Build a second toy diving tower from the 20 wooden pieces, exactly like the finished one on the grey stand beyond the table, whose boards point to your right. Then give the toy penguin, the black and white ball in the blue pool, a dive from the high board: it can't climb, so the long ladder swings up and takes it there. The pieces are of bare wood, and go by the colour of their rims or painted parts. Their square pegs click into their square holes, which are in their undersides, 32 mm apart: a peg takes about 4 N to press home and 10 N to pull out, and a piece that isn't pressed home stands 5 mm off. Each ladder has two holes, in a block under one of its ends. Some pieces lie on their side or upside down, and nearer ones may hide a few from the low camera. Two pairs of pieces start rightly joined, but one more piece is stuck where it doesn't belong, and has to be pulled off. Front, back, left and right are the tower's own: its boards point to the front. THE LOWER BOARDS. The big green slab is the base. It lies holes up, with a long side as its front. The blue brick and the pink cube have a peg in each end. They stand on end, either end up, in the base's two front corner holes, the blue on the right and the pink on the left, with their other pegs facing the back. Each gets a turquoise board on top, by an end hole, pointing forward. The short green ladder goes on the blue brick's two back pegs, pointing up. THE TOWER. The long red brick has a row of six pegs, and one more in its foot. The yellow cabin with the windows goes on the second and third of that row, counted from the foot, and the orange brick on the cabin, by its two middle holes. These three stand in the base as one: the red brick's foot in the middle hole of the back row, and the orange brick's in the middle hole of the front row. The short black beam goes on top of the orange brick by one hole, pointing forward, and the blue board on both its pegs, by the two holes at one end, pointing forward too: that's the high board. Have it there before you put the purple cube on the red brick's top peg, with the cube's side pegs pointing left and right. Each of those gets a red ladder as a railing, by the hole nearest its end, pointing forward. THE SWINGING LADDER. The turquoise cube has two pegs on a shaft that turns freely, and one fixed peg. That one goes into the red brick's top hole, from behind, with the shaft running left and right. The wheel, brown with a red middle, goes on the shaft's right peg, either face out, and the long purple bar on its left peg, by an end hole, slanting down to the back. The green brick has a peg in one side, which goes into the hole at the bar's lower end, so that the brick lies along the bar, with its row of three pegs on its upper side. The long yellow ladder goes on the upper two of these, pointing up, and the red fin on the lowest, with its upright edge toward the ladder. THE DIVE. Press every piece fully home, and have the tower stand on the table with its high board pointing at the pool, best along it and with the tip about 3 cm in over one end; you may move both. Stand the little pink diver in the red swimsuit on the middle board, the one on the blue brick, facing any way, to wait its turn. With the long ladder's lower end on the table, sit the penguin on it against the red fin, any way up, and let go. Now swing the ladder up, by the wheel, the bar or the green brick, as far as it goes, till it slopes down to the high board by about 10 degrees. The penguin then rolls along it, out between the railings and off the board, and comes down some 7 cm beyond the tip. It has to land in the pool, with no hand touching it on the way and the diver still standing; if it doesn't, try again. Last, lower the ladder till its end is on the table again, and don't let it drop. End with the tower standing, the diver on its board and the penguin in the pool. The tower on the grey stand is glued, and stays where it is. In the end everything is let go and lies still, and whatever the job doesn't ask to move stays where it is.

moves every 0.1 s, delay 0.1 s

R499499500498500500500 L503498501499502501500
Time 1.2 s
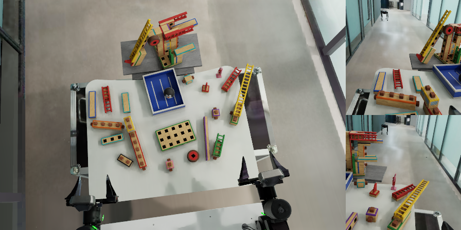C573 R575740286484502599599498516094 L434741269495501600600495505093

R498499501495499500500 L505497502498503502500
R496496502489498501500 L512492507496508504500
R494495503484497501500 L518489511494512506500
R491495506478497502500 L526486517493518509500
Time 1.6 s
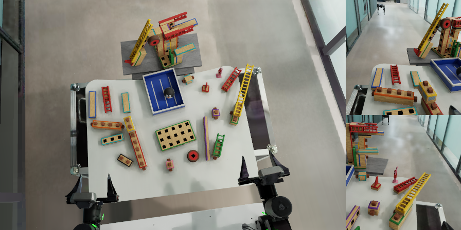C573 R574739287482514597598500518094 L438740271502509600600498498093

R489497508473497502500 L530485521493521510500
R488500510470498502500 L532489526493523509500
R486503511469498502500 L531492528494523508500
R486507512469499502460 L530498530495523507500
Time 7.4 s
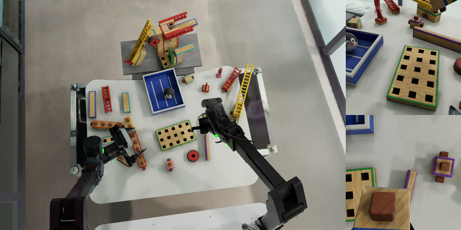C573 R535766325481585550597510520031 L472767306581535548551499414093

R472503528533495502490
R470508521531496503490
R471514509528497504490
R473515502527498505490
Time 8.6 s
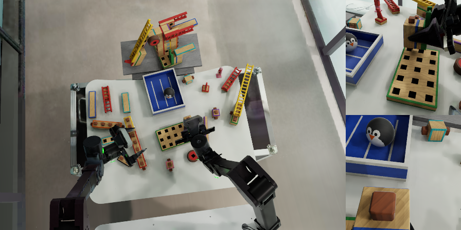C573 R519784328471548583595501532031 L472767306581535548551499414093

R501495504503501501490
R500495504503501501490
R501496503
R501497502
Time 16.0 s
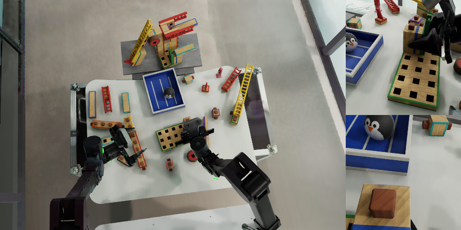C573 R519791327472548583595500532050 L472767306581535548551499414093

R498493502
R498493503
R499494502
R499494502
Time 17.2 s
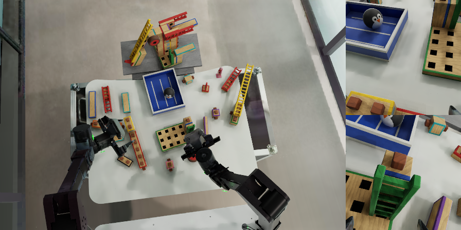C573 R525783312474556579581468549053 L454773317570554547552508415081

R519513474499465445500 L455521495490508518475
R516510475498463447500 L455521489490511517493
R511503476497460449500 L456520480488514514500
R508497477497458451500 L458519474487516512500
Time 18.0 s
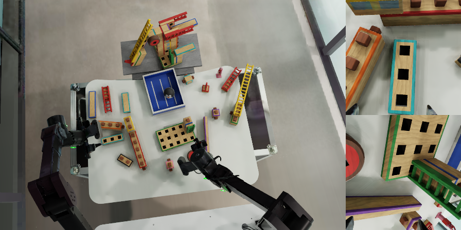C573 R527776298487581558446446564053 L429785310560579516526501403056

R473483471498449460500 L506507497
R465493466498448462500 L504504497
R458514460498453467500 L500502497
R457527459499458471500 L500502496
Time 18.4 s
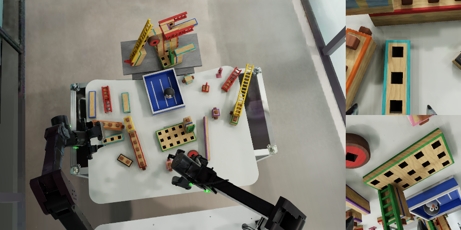C573 R512771287488587549404478515053 L430787310560579516524502403056

R465535466500468478500 L500501496
R474534475501477485500 L500501496
R489526491501488491500 L500501497
R498519504501496495500 L500501498
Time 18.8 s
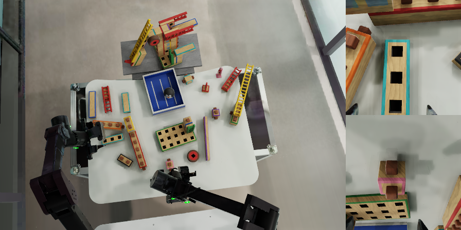C573 R500782277490589544401497483053 L430787310559579516524502403056

R502510506501499497500
R503506503
R503503501
R504503499500499497500
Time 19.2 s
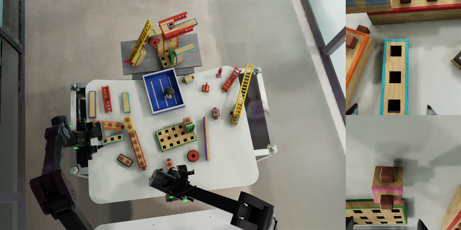C573 R499784279490589545401497483053 L430787310559579515524501403056

R504504499500499497500
R504504499500499497500
R504503499
R503502499
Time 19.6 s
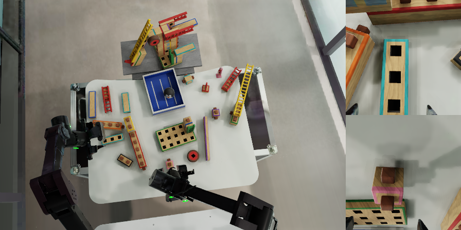C573 R500785279490589545402498483053 L430787310559579515524501403056

R502501499
R502501499
hold
hold
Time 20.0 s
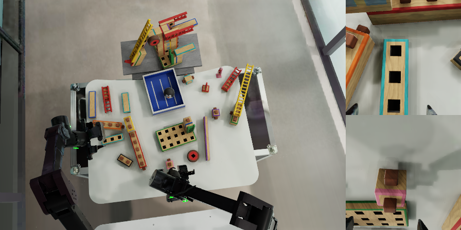C573 R500785279492589545402499483053 L430787310559579515524501403056

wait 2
R499511505 L508510502
R498522510 L515519503499500500500
R496527514 L519524506
R494526515 L519523508
R493519511 L513517508
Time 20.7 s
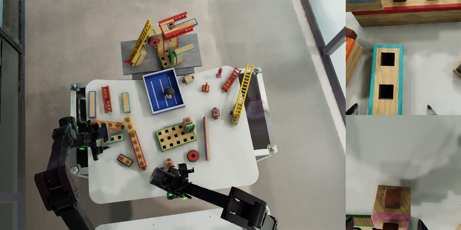C573 R501794283493589545401501483053 L436795310560579513524498403056

R494513508 L509512506
R494505504 L505505505
R495502503 L502502503
R496498501499500502462 L500498503502500500460
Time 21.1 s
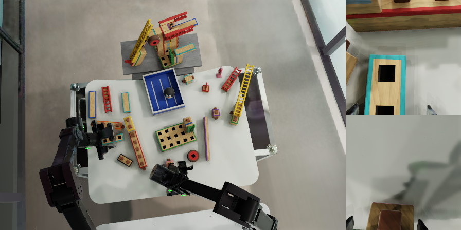C573 R500798284493589545402501483053 L439798311559579514524499403056

R496497500499500502462 L498496503502500500460
R497498500500500501475 L499496503502500500473
R498498500500500501485 L500497503502500500485
R498492500500500501485 L500491503502500500485
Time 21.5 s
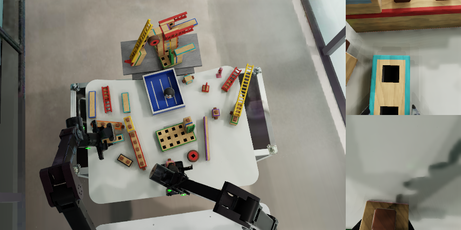C573 R500797284492589545402500482031 L439799311559579514524499403031

R498486500500500501485 L500486503502501500485
R498468500 L505472501500500498490
R497454500 L509461499499499496490
R496465520493502516490 L526455491493494489490
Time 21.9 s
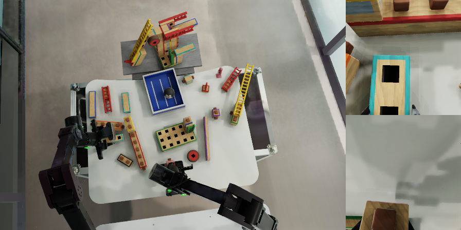C573 R499788284492589545402500482031 L439792310560579513525497403031

R496483538485504529490 L543455482487491482490
R495488552485502542490 L553457476481489477490
R487480552489498550490 L553459473478488476490
R478453540495491554490 L551460471475488476490
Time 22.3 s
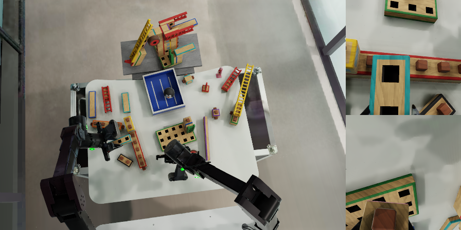C573 R501785301456584532410456493031 L455778302574566506534471411031

R475431531500488554490 L551460470472488476490
R473418517505483550490 L549461467468489475490
R472413507507480546490 L548461465465489475490
R465418494510473542490 L526463473474492481490
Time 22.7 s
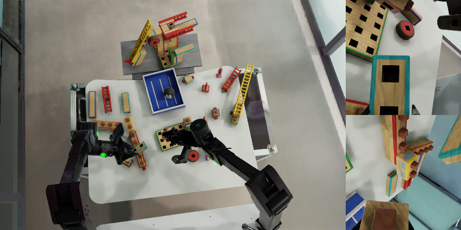C573 R492762311413543523453414480031 L472766289590544496532430436031

R459423487513468539490 L505464484484495488490
R454446476517465534490 L493473493494497494490
R453464467520464530490 L493480496499499496490
R464491462517471521490 L497488499502500497490
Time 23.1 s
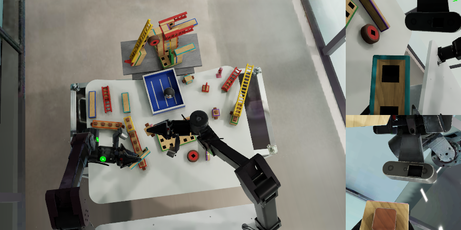C573 R474742306401499488506411455031 L472757285593536494528418449031

R477508463513479514490 L500492500502500498490
R491513476508489508490 L502494501
R497511486504496504490 L502494501
R501502494502499503490 L501494502
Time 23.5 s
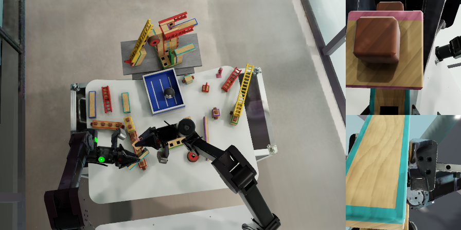C573 R467748296405490469525418449031 L472756285593536494528419449031

R501498498 L501494502
R501497500 L501495501
R501497501 L501496501
R501497501 L501498501
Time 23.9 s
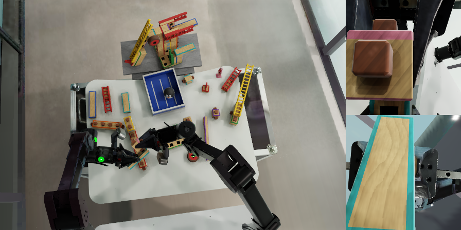C573 R468748295405490469526418449031 L472755285594535494527419448031

R501497501
R501498501
hold
hold
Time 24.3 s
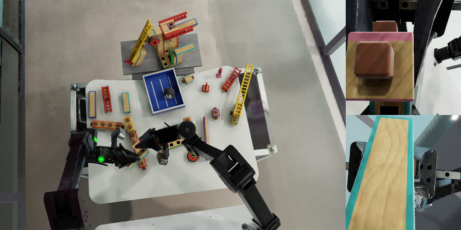C573 R468747295406489469526419448031 L472755285594534495527419448031

hold
R499500500
R499501500499501501490
R500502499
R502502498
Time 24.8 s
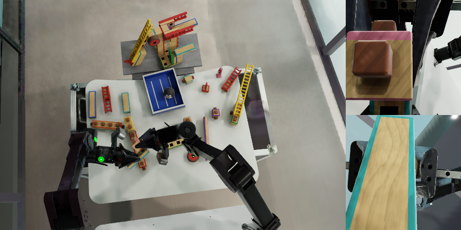C573 R468748296405488470527418449031 L472755285594534495527419448031

R502502496500499499490
R503503496
R504503496
R505502495
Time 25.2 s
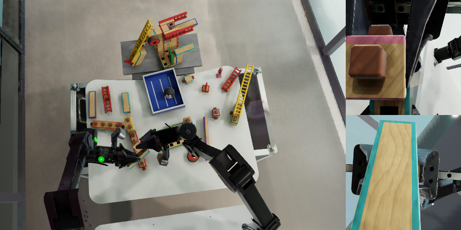C573 R468749295405488471526418449031 L473755285594535494527419448031

R503501495
R502501495
R502501496
R502501496
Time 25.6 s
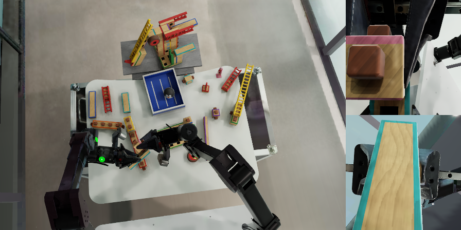C573 R469749295405488472526418449031 L473755285594535494526419448031

R501501496
R501501496
R501501496
R501501496
R501501496
R501501497
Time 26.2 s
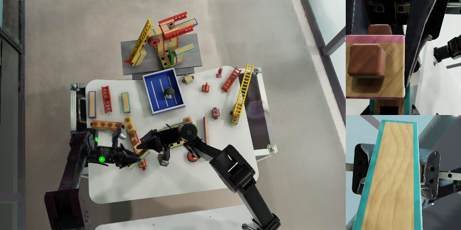C573 R469749295405488472526418448031 L473755285594535494526419448031

R501501497
R501501497
R501501497
R501501497
R500496500500501501490
R498491503500503503490
R499494500500502502490
R500496497500500501490
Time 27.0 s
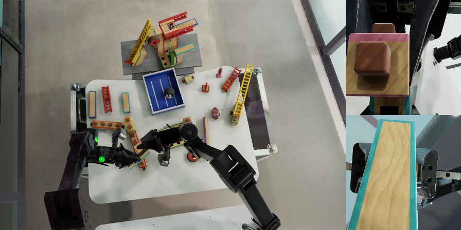C573 R469749294405488471526418449031 L472755285594534495526419448031

R500497500 L502501498
R500497502 L501501498
R499498504 L501501498
R498499504
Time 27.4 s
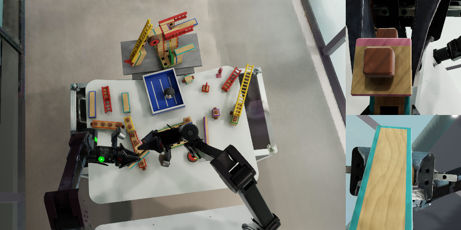C573 R470748294405488470527418449031 L473755285594534495526419448031

R496500504
R495500503499503501490
R495499502499503501490
R495498501499504501490
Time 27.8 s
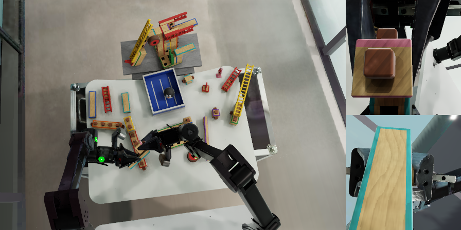C573 R470749294406488469527419449031 L473755285594534494526419448031

R496498502499504501490
R497496502500503501490
R498495503500503502490
R498495503500503502490
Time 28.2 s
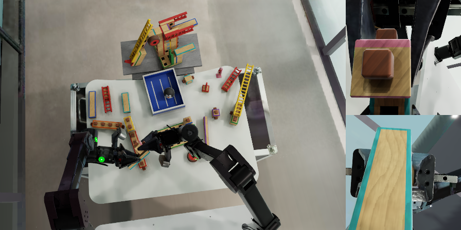C573 R470749294405488470526418449031 L473755285593535494527419448031

R498496504500503502490
R498497505500503502490
R499498502
R500500500
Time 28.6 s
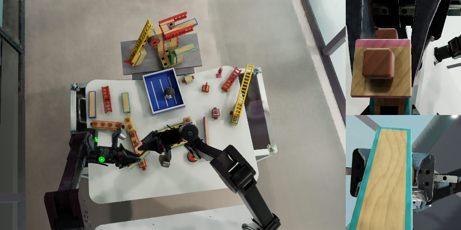C573 R470749294405488470527418449031 L473755285594535494527419448031

hold
R498499501
R498499502
R498499502
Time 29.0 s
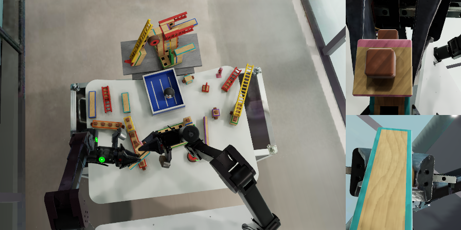C573 R470749293405487471527419448031 L473755284594535494527419448031

R498499502
R498499502
R498499501
hold
hold
